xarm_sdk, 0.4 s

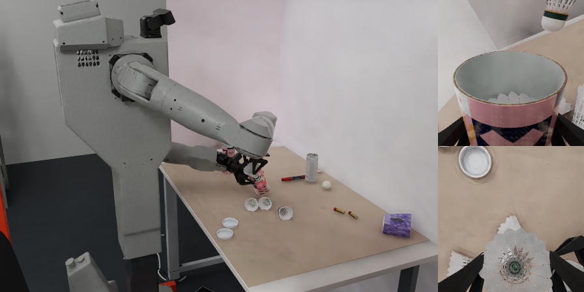R 460 -135 205, -24 13 -96, -9 98 15, 58. L 543 -35 110, 37 -93 -5, -82 -30 -48, 68. Camera -334 -1689 941, 36 87 -34, 92 -39 0
right.set_servo_cartesian([460.2, -135.5, 205.0, 170.9, -12.7, -172.6])
right.set_gripper_position(543)
left.set_servo_cartesian([542.9, -34.6, 110.0, -96.0, -61.2, -152.9])
left.set_gripper_position(638)

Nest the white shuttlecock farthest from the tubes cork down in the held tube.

right.set_servo_cartesian([464.1, -77.7, 250.5, 169.9, -19.9, -173.8])
right.set_gripper_position(526)
left.set_servo_cartesian([542.9, -34.6, 110.0, -95.9, -61.2, -153.0])
left.set_gripper_position(575)
